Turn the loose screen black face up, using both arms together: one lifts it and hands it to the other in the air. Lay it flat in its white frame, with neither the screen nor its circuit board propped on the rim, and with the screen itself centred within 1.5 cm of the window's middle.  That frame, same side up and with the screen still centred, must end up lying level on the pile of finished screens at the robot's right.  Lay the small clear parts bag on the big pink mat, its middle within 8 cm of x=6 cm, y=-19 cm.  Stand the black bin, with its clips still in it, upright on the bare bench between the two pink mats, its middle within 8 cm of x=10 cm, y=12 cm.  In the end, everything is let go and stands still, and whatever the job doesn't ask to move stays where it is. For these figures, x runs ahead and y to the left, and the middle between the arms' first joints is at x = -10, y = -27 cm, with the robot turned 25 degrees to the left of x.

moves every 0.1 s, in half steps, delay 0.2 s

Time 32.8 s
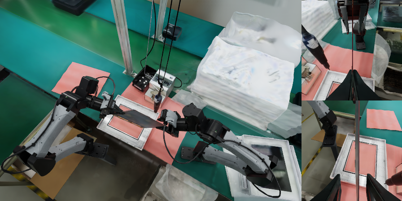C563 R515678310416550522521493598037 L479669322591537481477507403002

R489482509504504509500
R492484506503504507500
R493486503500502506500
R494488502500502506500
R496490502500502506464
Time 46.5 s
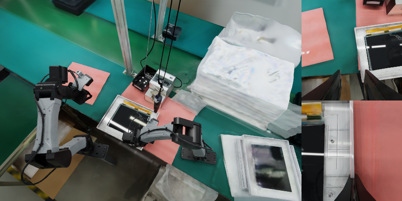C563 R509739323526582550591497458003 L431678351528586542582501443033

R493460505508502514498
R489460505508502514498
R486462504508502514498
R486462504508502514498
R485462506508502514498
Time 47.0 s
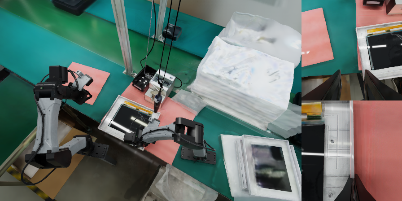C563 R511739323526582550591497458003 L431678351528586542582501443033

R485462506508502514498
R485464506508502514498
R483472507508502514498
R490484502508500510498
R498494494507498506498
R515502474504488505498
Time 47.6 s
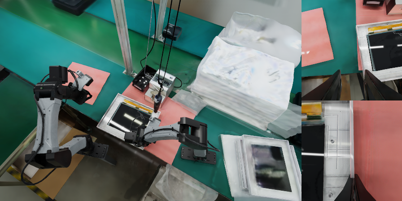C563 R511734323523582552591501458003 L431678351528586542582501443033

R531508455502478504498
R546506440501468502498
R545502431501458502498
R547488435501452502498
R547476441501448502498
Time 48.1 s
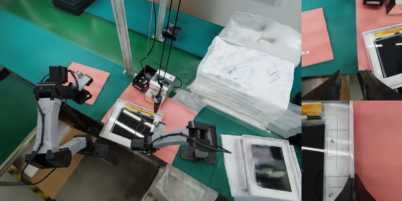C563 R519734314515582555596501472003 L431678351528586542582501443033

R540468462500454500498
R538464476503460497498
R528476488503472492498
R520490496504480490498
R511502500502488490498
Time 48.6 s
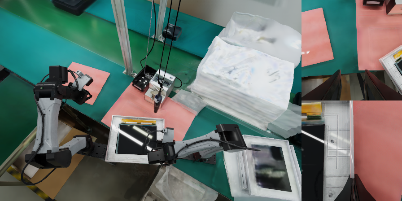C563 R528726304496582557600505500003 L431678351528586542582501443033

R504508500503492492498
R499508498502494495498
R495506498
R495506498
R496506500
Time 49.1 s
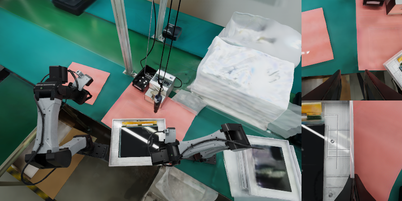C563 R530726304497582557600501504003 L431678351528586542582501443033

R496506500
R495506498
R495506498
R497504499
hold
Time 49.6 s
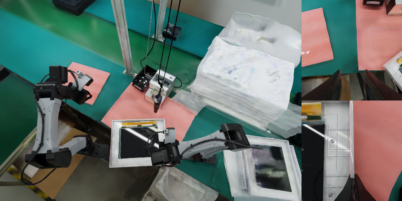C563 R529726304497582558600500506003 L431678351528586542582501443033

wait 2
R503496501
R504492500500498500498
R518470501500486500498
R531450502500478500498
R551414507500462500498
R566392514501452497498
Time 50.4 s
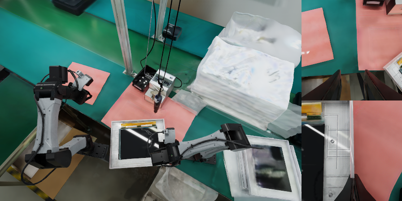C563 R530724304493582557599502510003 L431678351528586542582501443033

R573384524503446492498
R571382529505446491498
R560394529503450492498
R548408521501450493498
R533426512498450494498
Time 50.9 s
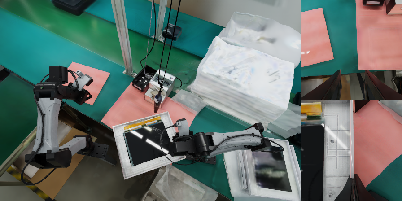C563 R543702310476579557594504534003 L431678351528586542582501443033

R515432505496450500498
R499442498496448506498
R483440496497446514498
R472440494498444522498
R460434497503442527498
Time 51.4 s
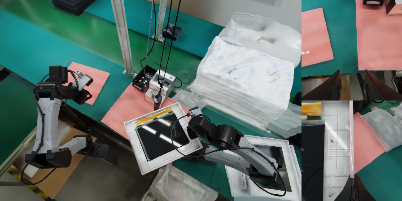C563 R559692317481582555592496539003 L431678351528586542582501443033

R455432501506442534498
R453432507506442536498
R463428520508446540498
R469422530514446544498
R490416554522450543498
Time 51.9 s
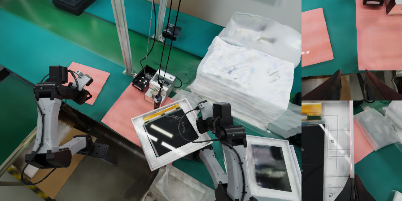C563 R567686321478584550591499541003 L431678351528586542582501443033

R509412574532456541498
R523414586536462535498
R532418588537470532498
R539426579534480529498
R544430570532490530498
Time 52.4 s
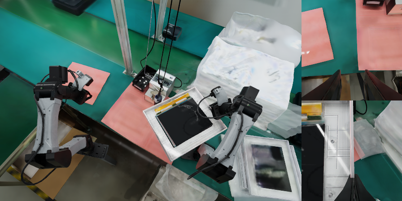C563 R584678337469582549587502550003 L431678351528586542582501443033

R551432555531500528498
R555438544529508529498
R557448522526518530498
R557454507522526532498
R554462478519538535498
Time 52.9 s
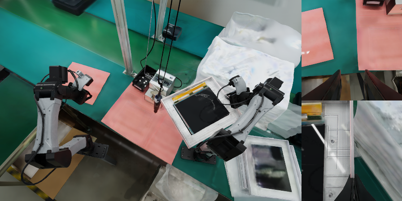C563 R608674346478579557591496541003 L431678351528586542582501443033

R550468460519546535498
R543476437518556538498
R538484424518560538498
R527494413519562535498
R518498408519562531498
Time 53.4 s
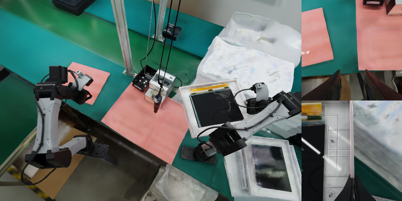C563 R627674334496580560600499507003 L431678351528586542582501443033

R512502410522560526498
R517502415524558520498
R520506418527556517498
R523508419527554513498
R526512418528554510498
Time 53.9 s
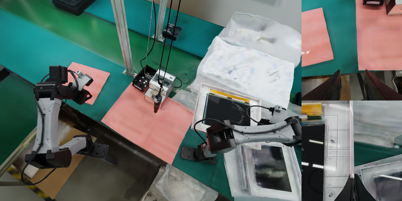C563 R638680309519582554593503463003 L431678351528586542582501443033

R528512417528554506498
R534518410529556503498
R542528402530558500498
R553540389530562500498
R564550378528564499498
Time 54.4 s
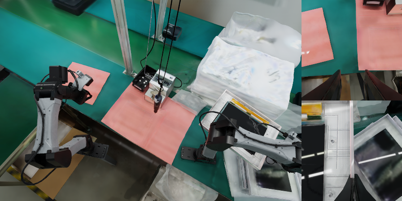C563 R647688283539583540570502428003 L431678351528586542582501443033

R575556369524566494498
R583560366520568490498
R583556381516566487498
R582548394514560486498
R571530425515548483498
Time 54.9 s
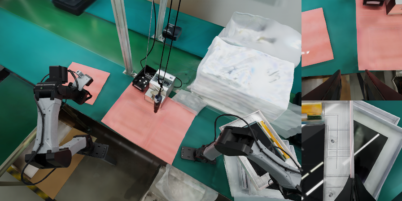C563 R660705249550586513527500404003 L431678351528586542582501443033

R558518446515538483498
R542504472515524483498
R530496490516514482498
R523492508519504483498
R517490519522500484498
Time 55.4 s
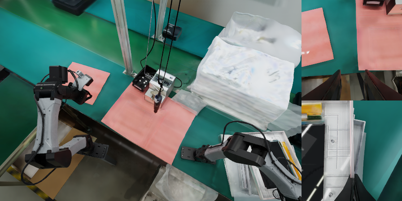C563 R668711236552585496504493400003 L431678351528586542582501443033

R515492526522496486498
R515492531524494486498
R515492531524492486498
R516492532524492486498
R516492532522490486498
